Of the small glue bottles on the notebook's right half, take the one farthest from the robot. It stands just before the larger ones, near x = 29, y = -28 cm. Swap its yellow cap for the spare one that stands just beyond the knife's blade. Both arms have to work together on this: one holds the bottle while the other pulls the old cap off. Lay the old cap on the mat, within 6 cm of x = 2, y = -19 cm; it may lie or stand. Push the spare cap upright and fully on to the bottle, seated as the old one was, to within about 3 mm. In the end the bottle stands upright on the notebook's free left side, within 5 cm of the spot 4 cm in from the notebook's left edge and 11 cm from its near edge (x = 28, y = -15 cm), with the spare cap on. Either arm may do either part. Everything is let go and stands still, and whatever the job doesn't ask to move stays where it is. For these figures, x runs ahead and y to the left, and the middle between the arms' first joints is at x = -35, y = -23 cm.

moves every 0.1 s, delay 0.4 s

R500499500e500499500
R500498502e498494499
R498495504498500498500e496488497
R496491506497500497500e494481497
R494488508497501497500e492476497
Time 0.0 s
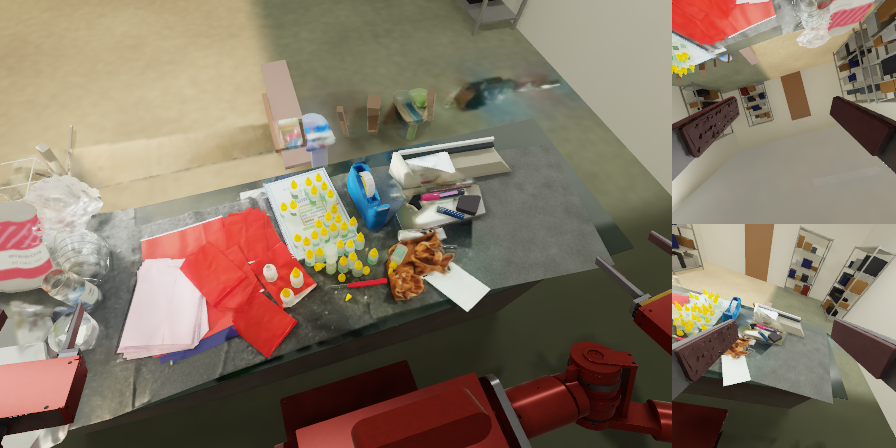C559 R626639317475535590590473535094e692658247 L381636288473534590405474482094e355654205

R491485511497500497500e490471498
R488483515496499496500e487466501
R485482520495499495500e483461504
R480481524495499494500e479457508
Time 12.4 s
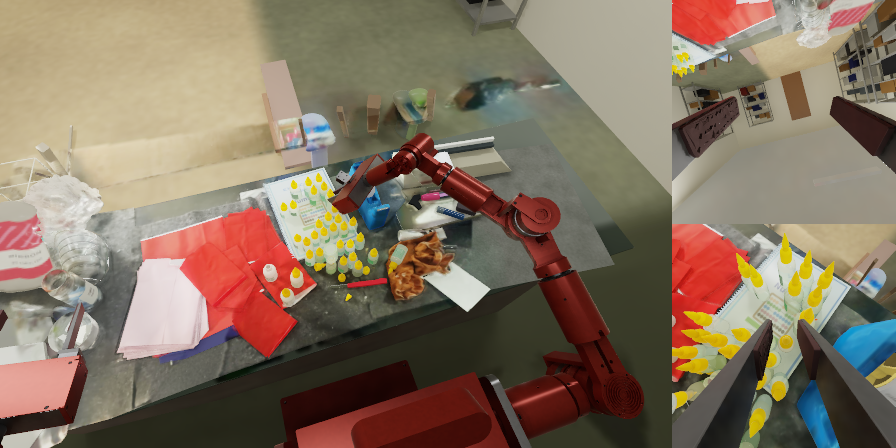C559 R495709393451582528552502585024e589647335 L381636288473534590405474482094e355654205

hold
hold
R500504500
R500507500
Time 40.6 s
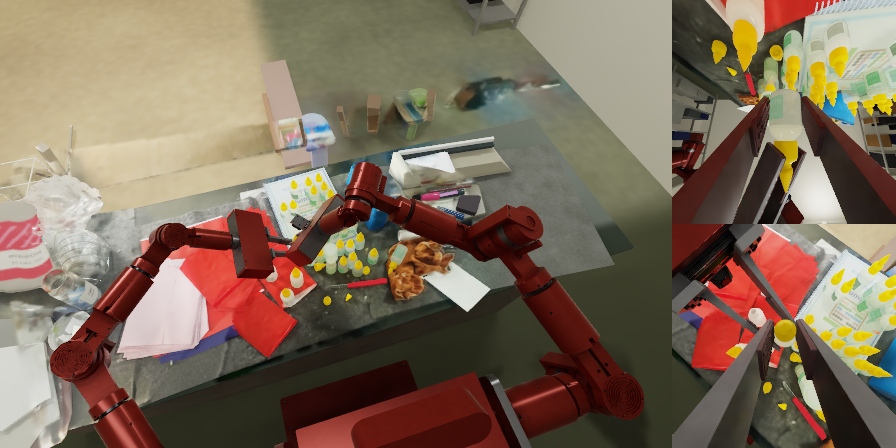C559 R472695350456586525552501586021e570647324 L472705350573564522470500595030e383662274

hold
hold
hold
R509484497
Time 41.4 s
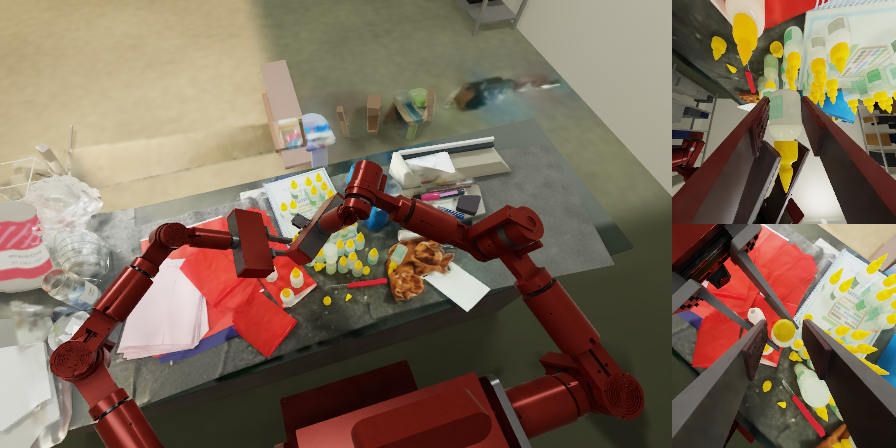C559 R473694351457586526552501585034e571645324 L473704350574564523470501595030e383662274

R529469502
R516483501
R505495500
hold
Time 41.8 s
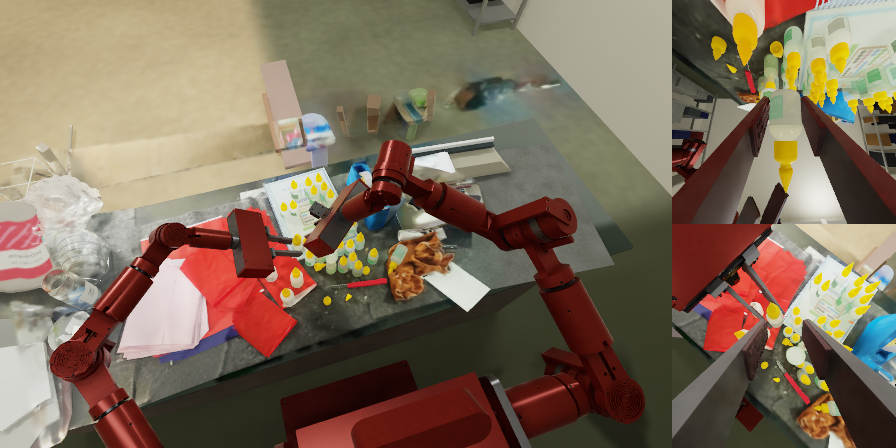C559 R483680349457587526552500586034e579638325 L473704350574564523470501595030e383662274

hold
hold
hold
L499502510499496500490e504499503
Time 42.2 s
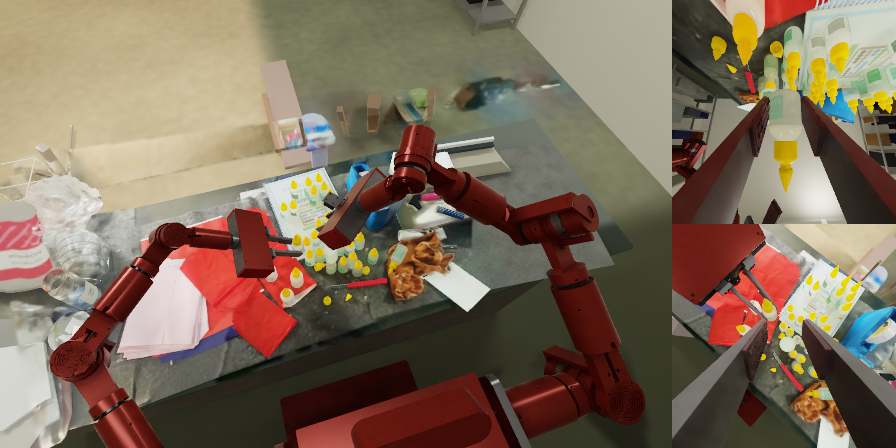C559 R491672349456586526552501586034e584634326 L473704350574564523470501595030e383662274

L496506536498488500490e514499510
L492510561499481500490e524500517
L488509571500478500490e530500519
L487506564501479501490e529501517
L492502541501486501490e520501511
L497501516501495500490e508501504
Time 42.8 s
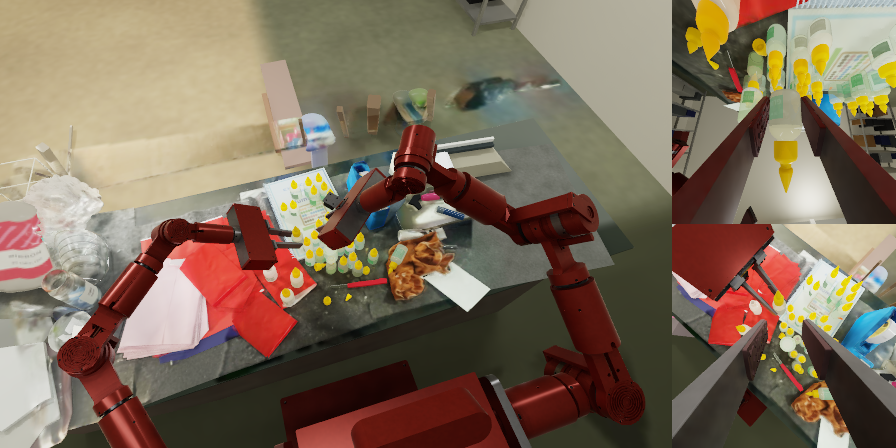C559 R491672349456586526552501586034e584634326 L471706361570564530459501591030e387661277

L500500503
hold
hold
hold
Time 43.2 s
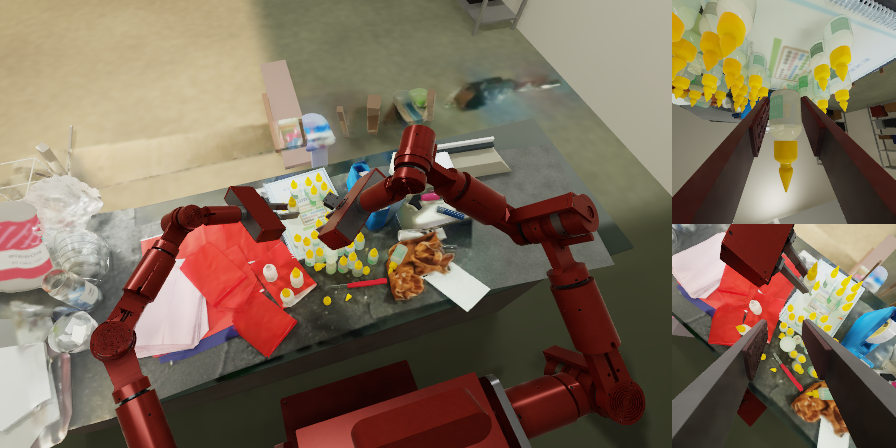C559 R491672349456586526552501586034e584634326 L467708382561564547439500579030e396662283

L500523502e499514502
L500567502e496539503
L500578498e496545502
L500543496e498524500
L500509499
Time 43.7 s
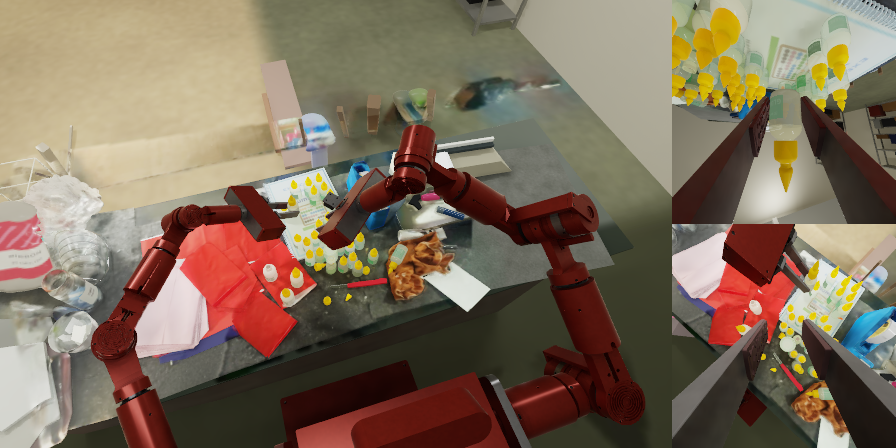C559 R491672349456586526552501586034e584634326 L467709383561564548438500578030e396663283

hold
hold
hold
hold
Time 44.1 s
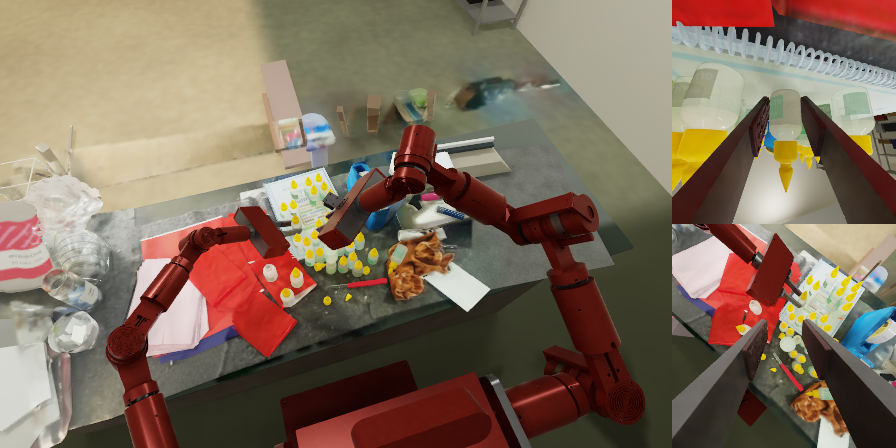C559 R491672349456586526552501586034e584634326 L467732382560564547438501579030e395675284

L500501500
L500503500
L500504500
L501504500
L500503500
L500502500
L500503500
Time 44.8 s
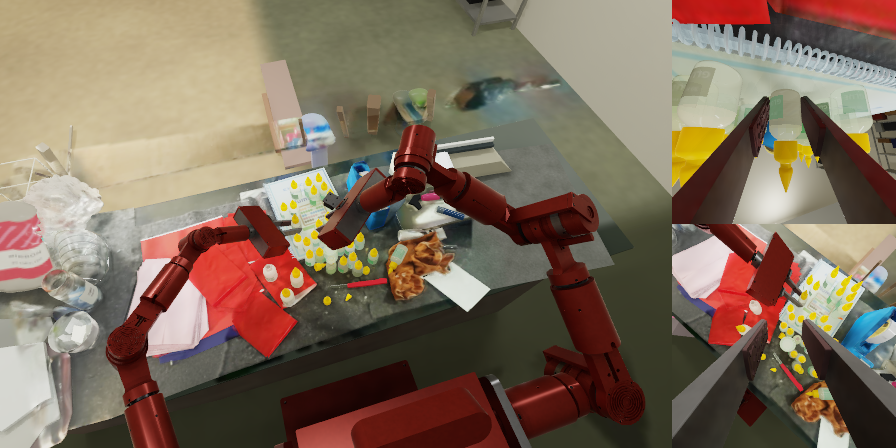C559 R491672349456586526552501586034e584634326 L467731383560564547438500579030e395675283

L500504500
L500500500
L500500500
hold
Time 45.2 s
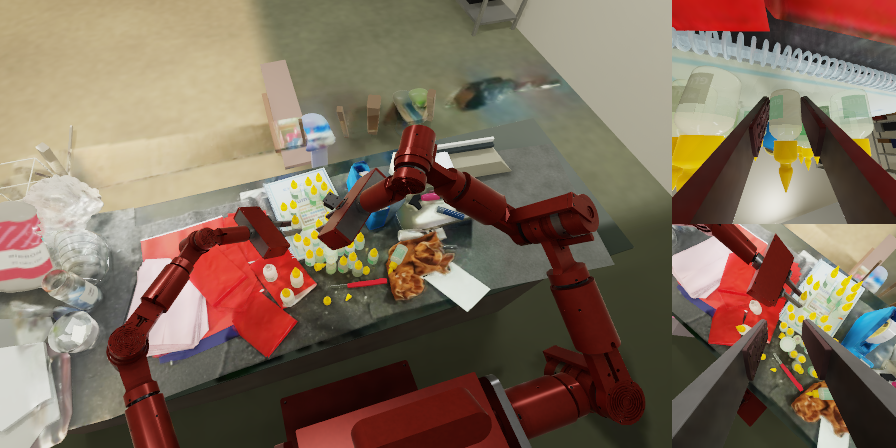C559 R491672349456586526552501586034e584634326 L467732383561564547438500578030e395676283

hold
L500501500500500500515
L500501500500500500515
L500500500500500500511
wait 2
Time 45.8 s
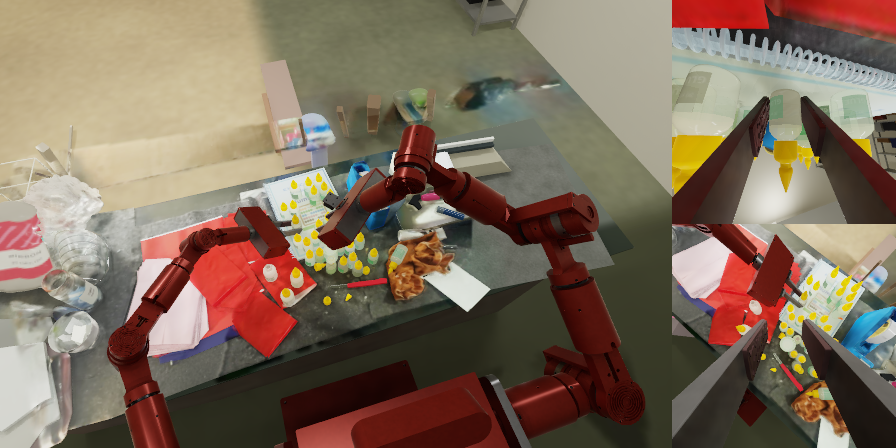C559 R491672349456586526552501586034e584634326 L467732383561563548438501578032e395676283

hold
L494493495
L488486491
L482477488
L480472485
L478462484
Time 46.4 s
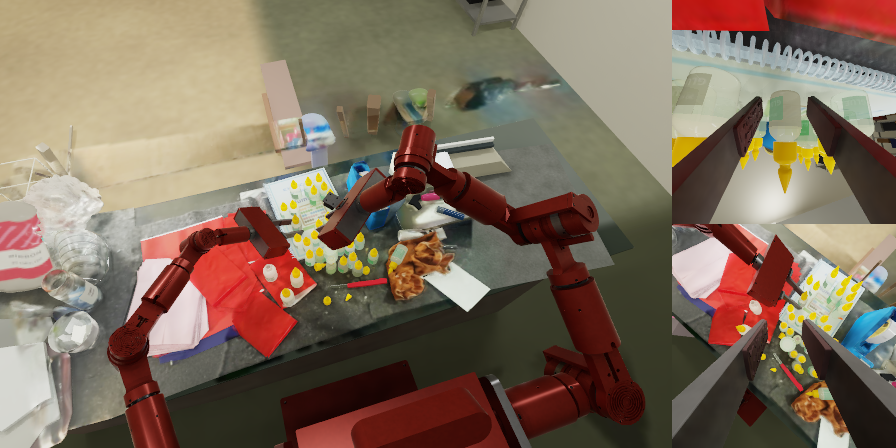C559 R491672349456586526552501586034e584634326 L467733382561564547438501578045e394676283

L477454483
L480458486
L484467489
L492482494
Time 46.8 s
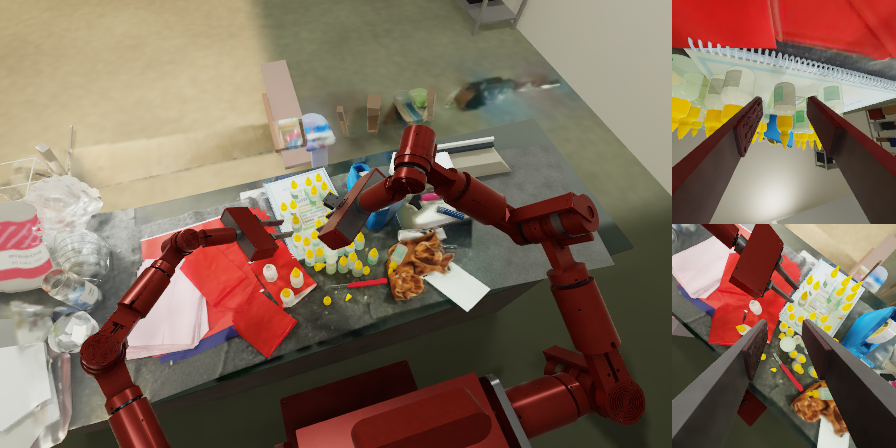C559 R491672349456586526552501586034e584634326 L460723377561564547438501578045e387669278

L498495498
hold
hold
hold
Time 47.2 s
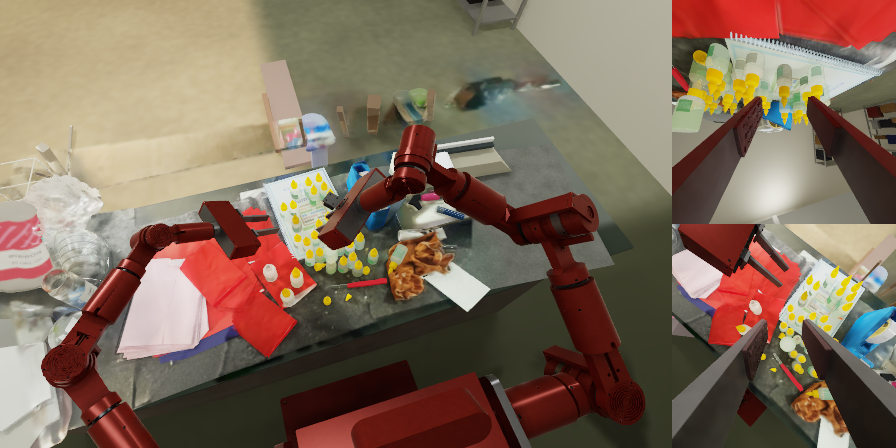C559 R491672349456586526552501586034e584634326 L453709371561564547438501578045e380661272

hold
hold
hold
hold
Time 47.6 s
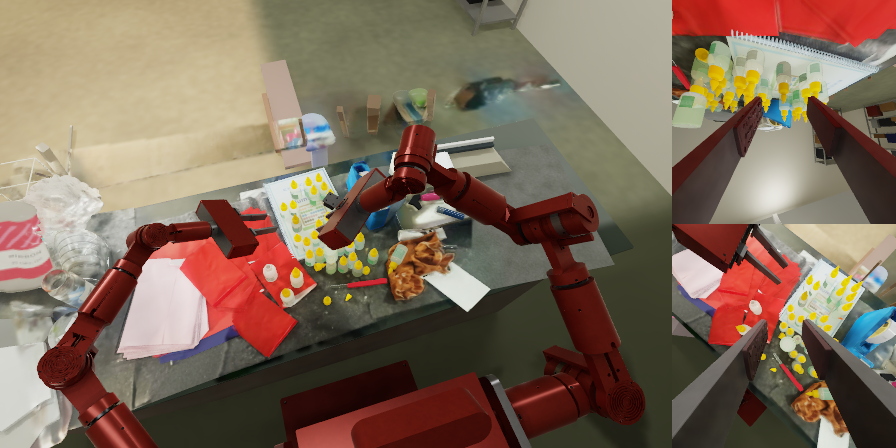C559 R491672349456586526552501586034e584634326 L452706371561564548438500578045e380660271

hold
hold
hold
hold
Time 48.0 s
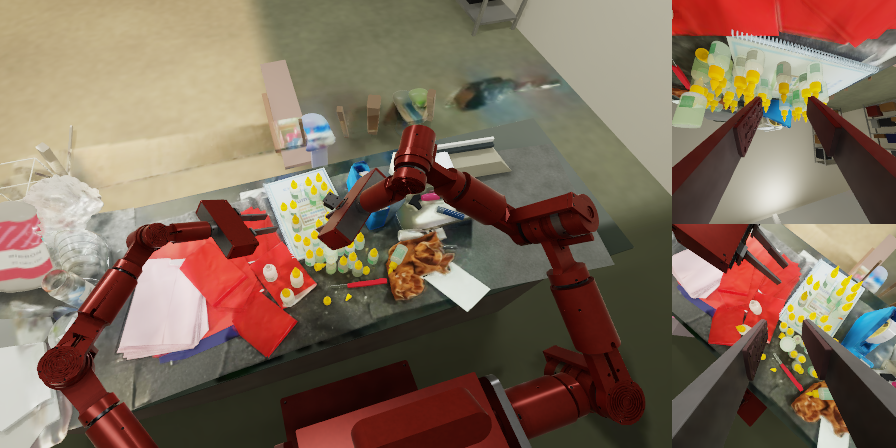C559 R491672349456586526552501586034e584634326 L452706371561564548438500578045e380660271

hold
hold
hold
hold
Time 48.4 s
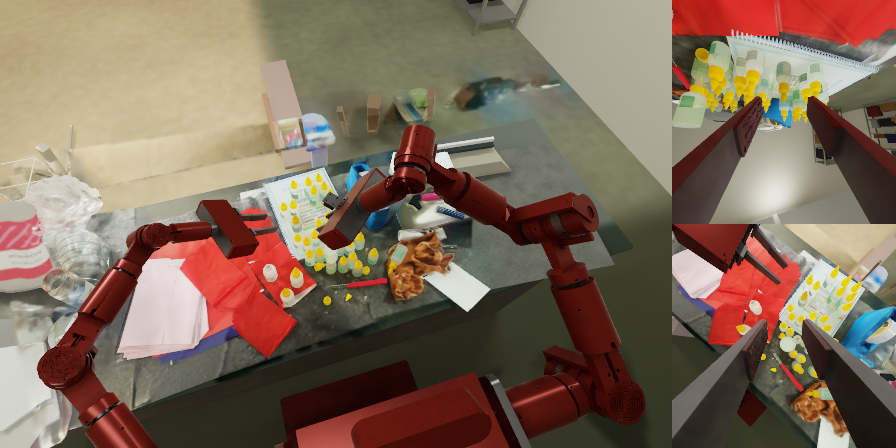C559 R491672349456586526552501586034e584634326 L452706371561564548438500578045e380660271

done
